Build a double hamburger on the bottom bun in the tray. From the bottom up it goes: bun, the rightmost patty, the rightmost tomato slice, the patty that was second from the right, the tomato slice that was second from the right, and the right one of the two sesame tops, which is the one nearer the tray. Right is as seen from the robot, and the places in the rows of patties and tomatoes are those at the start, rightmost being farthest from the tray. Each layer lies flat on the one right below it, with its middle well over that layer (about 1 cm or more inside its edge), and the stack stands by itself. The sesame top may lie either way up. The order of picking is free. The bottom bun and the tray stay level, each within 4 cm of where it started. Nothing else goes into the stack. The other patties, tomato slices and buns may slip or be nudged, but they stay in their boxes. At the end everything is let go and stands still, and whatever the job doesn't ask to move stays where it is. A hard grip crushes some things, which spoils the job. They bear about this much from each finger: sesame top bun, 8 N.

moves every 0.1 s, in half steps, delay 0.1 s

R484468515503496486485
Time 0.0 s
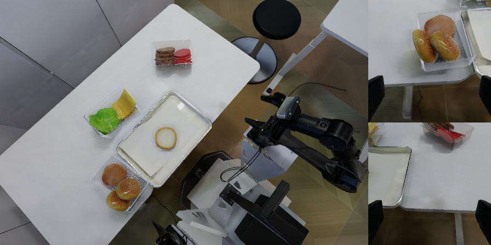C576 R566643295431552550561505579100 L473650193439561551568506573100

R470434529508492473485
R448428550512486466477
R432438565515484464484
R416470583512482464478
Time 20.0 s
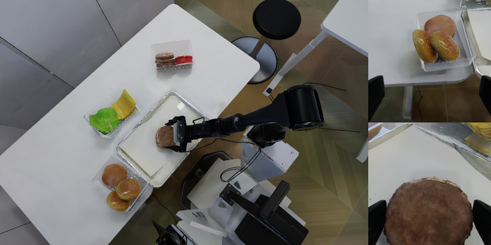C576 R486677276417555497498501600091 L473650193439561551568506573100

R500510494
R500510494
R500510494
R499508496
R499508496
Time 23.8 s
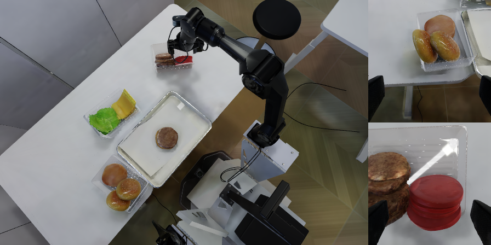C576 R504663367486595526598510515089 L473650193439561551568506573100

R510494505
R507496504
R504496502
hold
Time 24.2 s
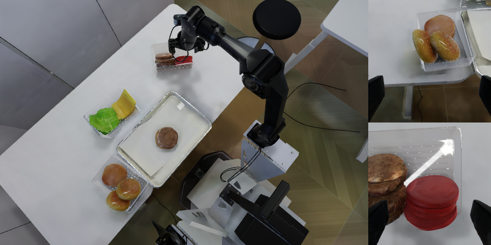C576 R505662367487596526599509514089 L473650193439561551568506573100

hold
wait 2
R498518504500498494500
R496536507499498490500
R495550510497498489500
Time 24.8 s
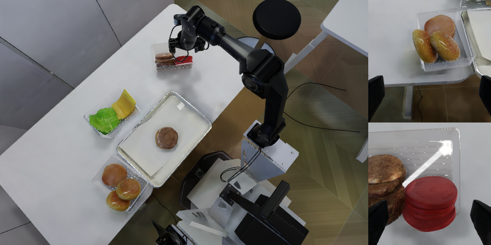C576 R506663368489596527599508514089 L473650193439561551568506573100

R494554508496498490500
R493546507496498493500
R491536505497498494500
R490524504
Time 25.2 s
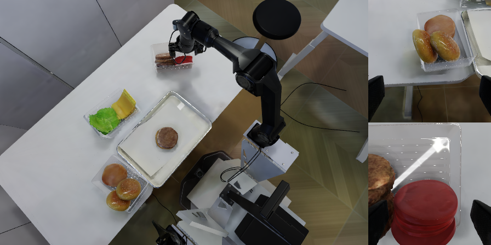C576 R506671370494597524599502514089 L473650193439561551568506573100

R491518503
R493512501
R492506500
R492504500
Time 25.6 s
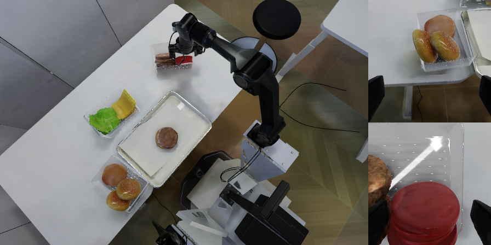C576 R506673370496597524599501514089 L473650193439561551568506573100

R490504498
R490504498
R492504500
R493504501
R494502500
R494502500
R497500500
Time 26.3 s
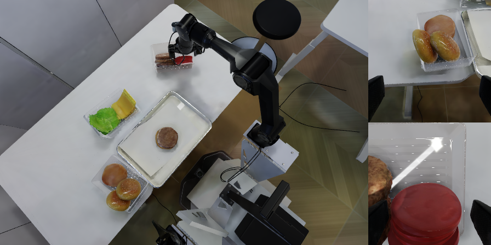C576 R506674370495597524599501514089 L473650193439561551568506573100

hold
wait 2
R497498500
R494500500
R496500498
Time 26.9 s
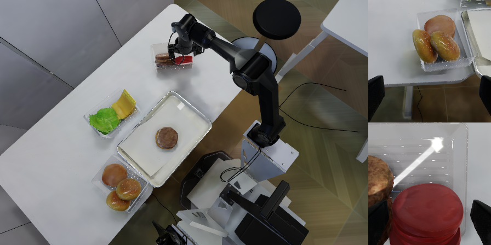C576 R505674371495597524599501514089 L473650193439561551568506573100

hold
R500500497499502499495
R501500499499502499495
R503500497499502499492
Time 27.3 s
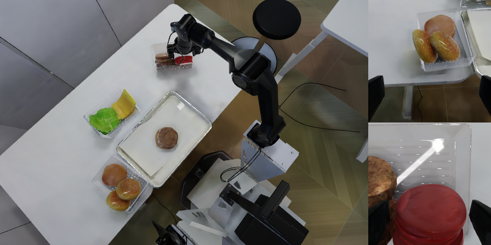C576 R504674371495597525599502514085 L473650193439561551568506573100

R504502496499500499492
R503502497499500499492
R503502497499500499492
R503488497501500501492
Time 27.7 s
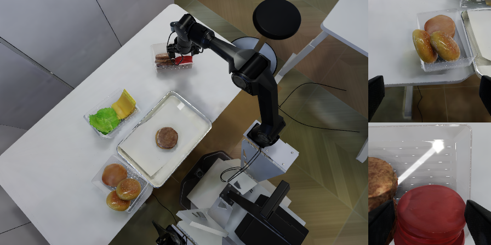C576 R504674371495597525599502514074 L473650193439561551568506573100

R501474499504500504492
R501442499508498509492
R501416499512498513495
R501400499515496516500
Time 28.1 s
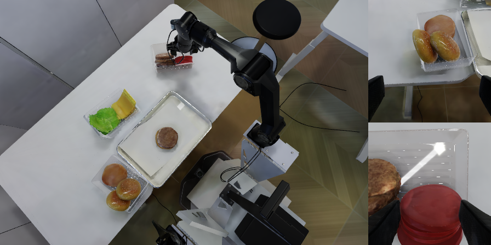C576 R504669371492596527599504514062 L473650193439561551568506573100

R500396500517496517500
R500430500512496513500
R499462501507496507500
R497484503
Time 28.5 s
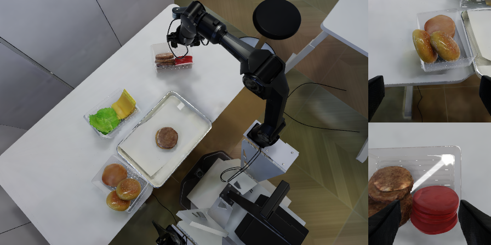C576 R504655370485593534598510515062 L473650193439561551568506573100

R497492503
R497492503
R497492503
R497492503
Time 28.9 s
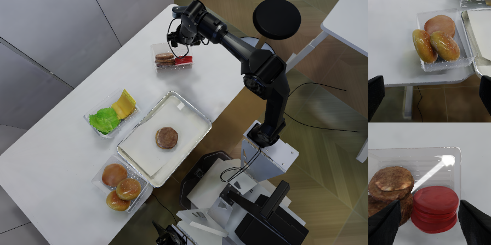C576 R504655370485593534598510516062 L473650193439561551568506573100

R497492503
R499494501
R499494501
R499496501
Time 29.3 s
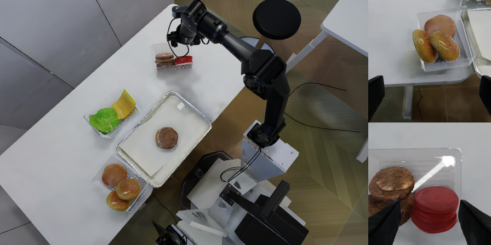C576 R504654370484593534598510517062 L473650193439561551568506573100

hold
hold
hold
hold
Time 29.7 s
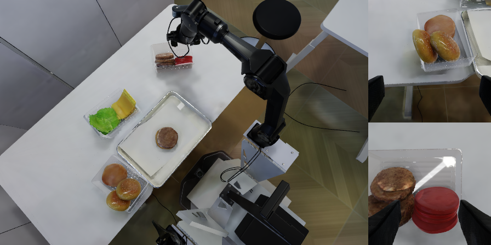C576 R504654371483592535598511517062 L473650193439561551568506573100

hold
R501518475502504490525
R503534451503506480525
R502554462501508477513
R503564486496506479500
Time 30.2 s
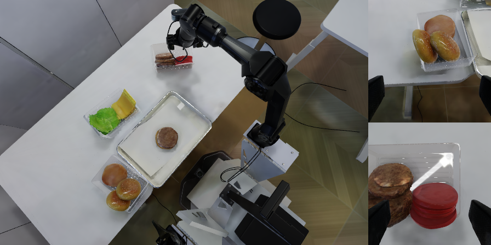C576 R503656367488593536599507516085 L473650193439561551568506573100

R507576510492506483500
R512586522491506481500
R511576523492506486500
R508562520493504487500
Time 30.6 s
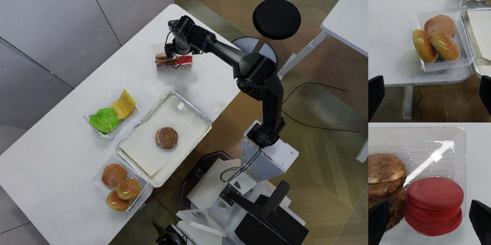C576 R503667367496595532599499514086 L473650193439561551568506573100

R507544516497502491500
R505532511500502494500
R505520509
R507516504
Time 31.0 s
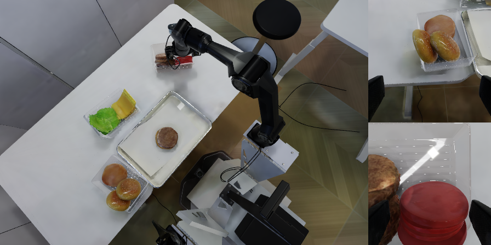C576 R503672369498595531599498513086 L473650193439561551568506573100

R508516503499502493500
R508516503499502493500
R510516502499502493500
R510512502
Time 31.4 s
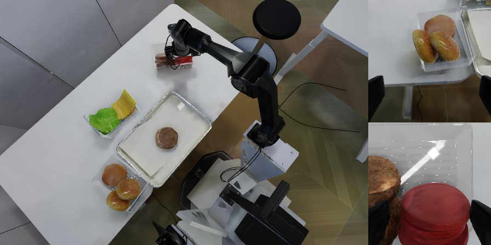C576 R503673369498595531599497513086 L473650193439561551568506573100

R508510500
R507508499
R504504499
R501504499
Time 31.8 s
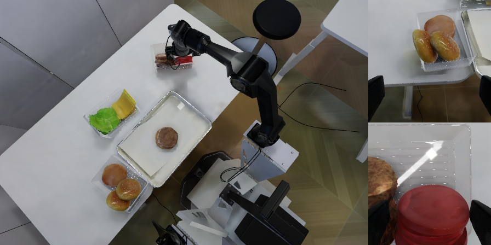C576 R503674370500595532599496513086 L473650193439561551568506573100

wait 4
R503504497
R507506496
R506506497
R506506497
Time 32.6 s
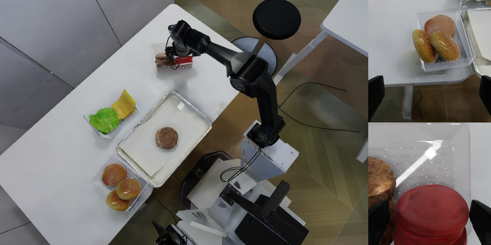C576 R504674370501595531599495512086 L473650193439561551568506573100

R506504497500498500495
R504504496500498500495
R503502497500498500492
R500500497499498501492
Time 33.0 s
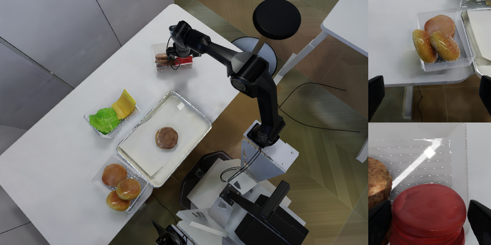C576 R505675370501595531599495511081 L473650193439561551568506573100

R500500497499498501492
R499500499500498500495
R499500499500498500495
R499500499499498501506
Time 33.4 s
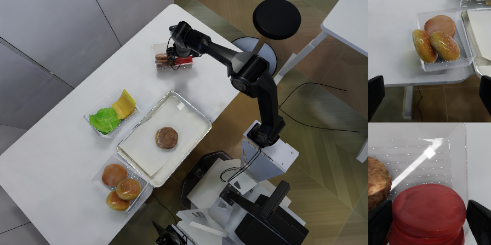C576 R505675370501595531599495512079 L473650193439561551568506573100

hold
R499486499501500501500
R499472499
R499440499505498509500
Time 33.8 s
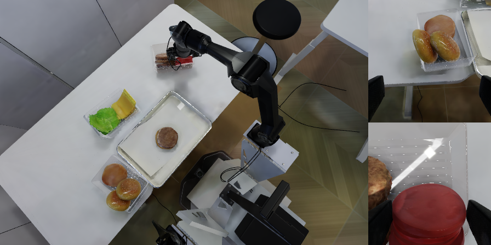C576 R505675370501595531599495513079 L473650193439561551568506573100

R496410501511496514500
R493388504515496519500
R494384506519496520500
R496418507514498515500
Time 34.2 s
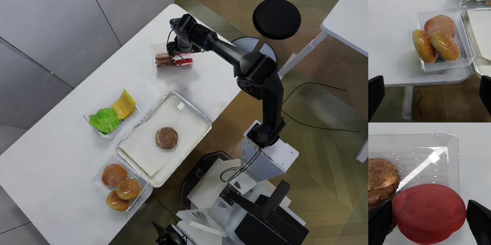C576 R505663369495594535599500515079 L473650193439561551568506573100

R497452506508500509500
R496476507504500504500
R497484506
R497484506
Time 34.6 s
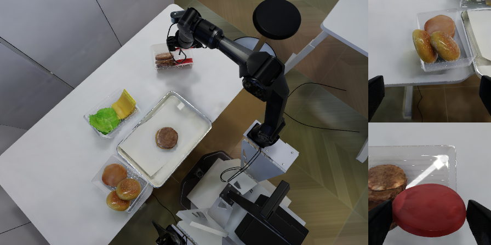C576 R505657369491592538599503516079 L473650193439561551568506573100

R497484506
R498488504
R499492501
R499496501
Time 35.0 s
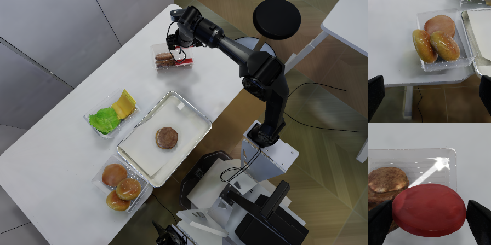C576 R504656370490592539599503516079 L473650193439561551568506573100

R499496501
hold
hold
hold
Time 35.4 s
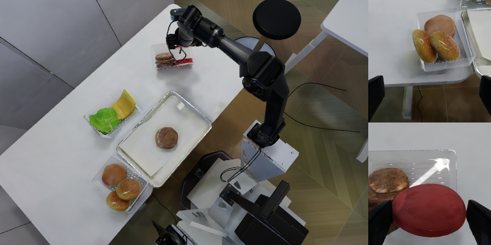C576 R504655370490591539599504516079 L473650193439561551568506573100

hold
R501496449506482506500
R500492398511462512500
R492490364519442523500
R480490351527432532506
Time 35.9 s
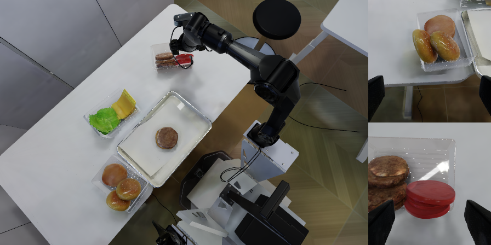C576 R507654361483590541596506526075 L473650193439561551568506573100

R474496348533428540500
R500500500500500500506
R500500500500500500506
R508502512496508496500
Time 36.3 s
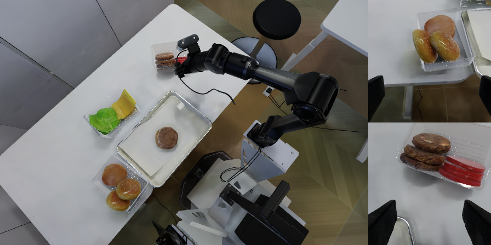C576 R504652344460582542584515551070 L473650193439561551568506573100

R509512495500500497506
R503510497
R502510496501498499506
R502508496
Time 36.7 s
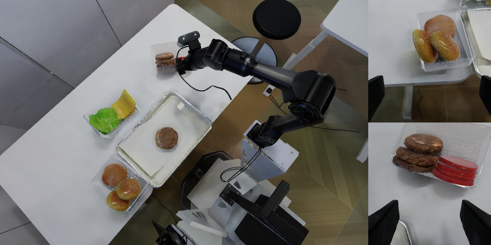C576 R506652345462583542586515549065 L473650193439561551568506573100

R500508497501498499506
R499506499
hold
R497502500500498500514
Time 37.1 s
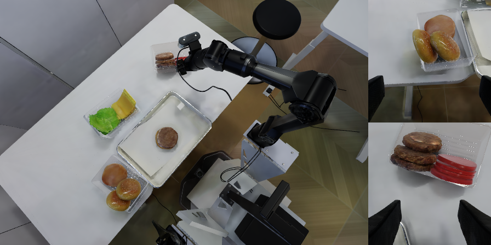C576 R506653345463583542586514549061 L473650193439561551568506573100

hold
R499500499500500500493
R499500499500500500492
R499500499500500500493
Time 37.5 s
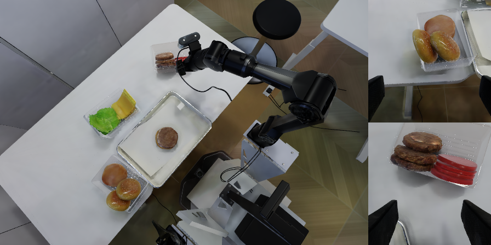C576 R506653345463583542586514549066 L473650193439561551568506573100

hold
hold
hold
hold
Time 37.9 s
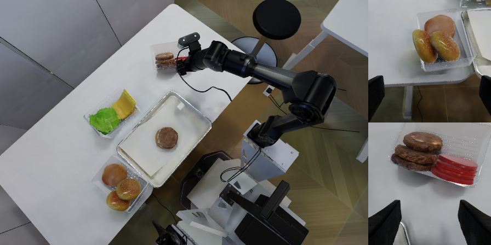C576 R506653345462583542586514549061 L473650193439561551568506573100

R498516530493514490525
R496534559486528483525
R496548581482540475513
R503554588480546473500
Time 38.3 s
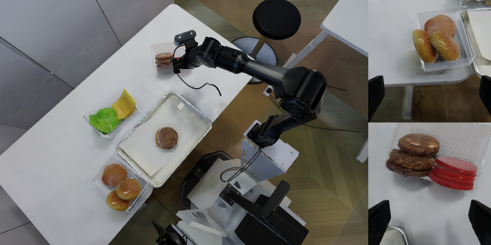C576 R504655350469586542590511543085 L473650193439561551568506573100

R508548578484544474500
R510540565486540477500
R511530550489532483500
R512522539492526486500
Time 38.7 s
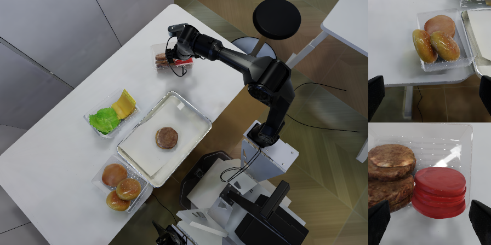C576 R502663362490592539598502521085 L473650193439561551568506573100

R512512524495518491500
R512506513496510493500
R511502506499506496500
R511502503
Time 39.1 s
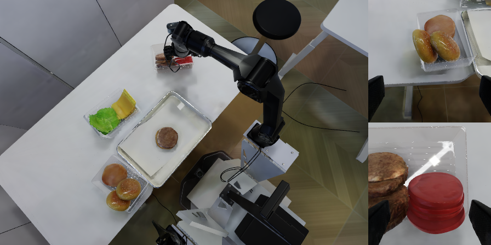C576 R502665365496593537599498514085 L473650193439561551568506573100

R511502503
R511502503
R510502502
R507502502
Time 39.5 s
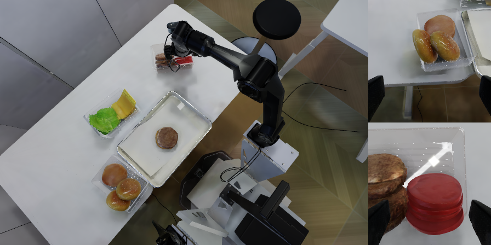C576 R503665366497593538599498513085 L473650193439561551568506573100

R504502502
hold
hold
hold
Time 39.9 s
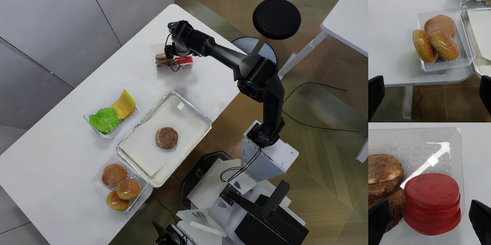C576 R504665366498593537599497512085 L473650193439561551568506573100

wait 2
R501512510496500496500
R504526518493500493500
R504536521493500493500
R502538517492498494500
R498532510494498497500
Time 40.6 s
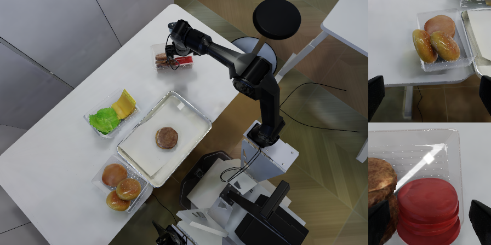C576 R505670369502594535599494511085 L473650193439561551568506573100

R496526507
R494518503
R494512500
R493508501
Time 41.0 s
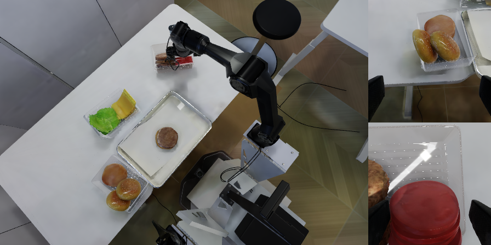C576 R505674370505594533599491510085 L473650193439561551568506573100

R492506500
R493504498
R493504498
R493504498
R493502498
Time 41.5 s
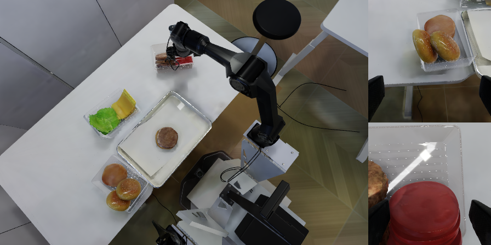C576 R505674371505594533599492510085 L473650193439561551568506573100

R494504497
R497504497
hold
hold
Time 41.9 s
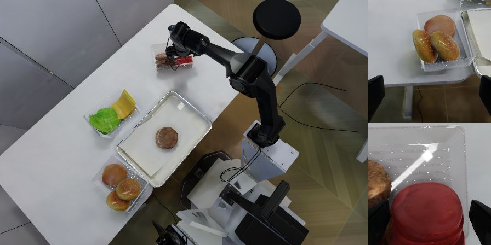C576 R505675371503594533599493511085 L473650193439561551568506573100

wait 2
R500502497499500499496
R499504496
R500504497
R500504497
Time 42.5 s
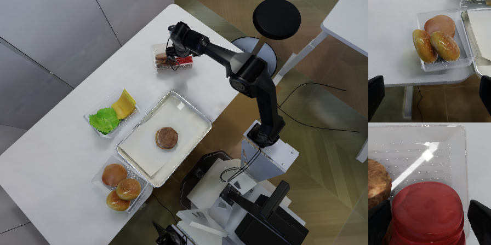C576 R505675371503594533599493511083 L473650193439561551568506573100

R500504497499500499495
R500502497499500499495
R500504497499500499492
R500502497499500499492
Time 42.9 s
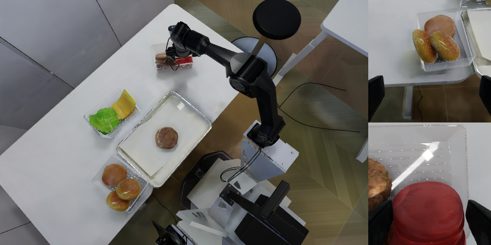C576 R505675370503594533599493511077 L473650193439561551568506573100

R500502497500500500492
R500500497500500500492
R501502499500500500492
R501502499500500500494
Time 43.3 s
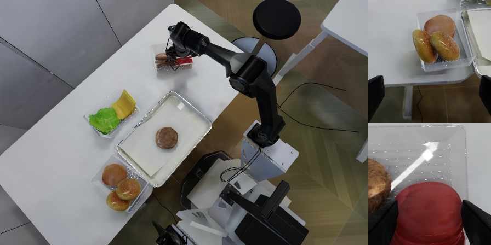C576 R505675371503594533599493512065 L473650193439561551568506573100

hold
hold
hold
hold
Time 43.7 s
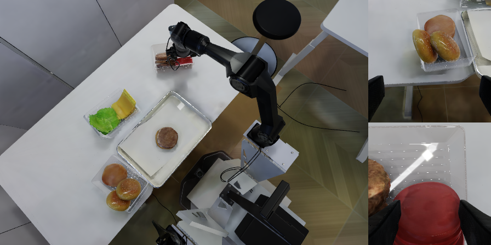C576 R505675371503594533599493512061 L473650193439561551568506573100

R500492500496498501524
R500482500493496504524
R499478490488492508512
R500472483486490511500
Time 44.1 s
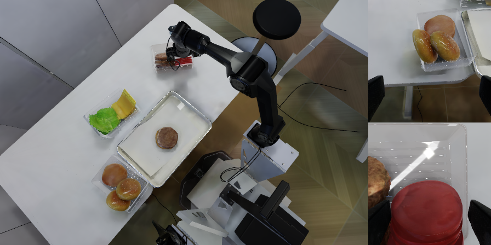C576 R505675370501595530599494513084 L473650193439561551568506573100

R497480489490492510500
R499490496496496504500
R500500503
R501504504
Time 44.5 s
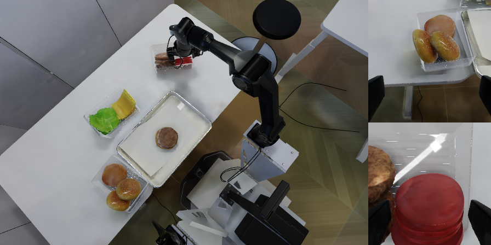C576 R504674368497597525599499516084 L473650193439561551568506573100

R501504504
R503506506
R501504504
R501502504
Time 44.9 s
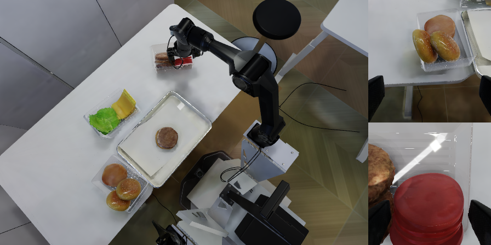C576 R505675368497597525599499516084 L473650193439561551568506573100

R501502504
R501502504
R500502503
R498500504
R498500504
hold
R497496503
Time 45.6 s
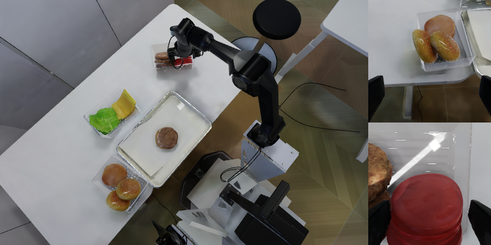C576 R505676368498597524599498516084 L473650193439561551568506573100

R497494503
R497494503
R499494501
R499496501
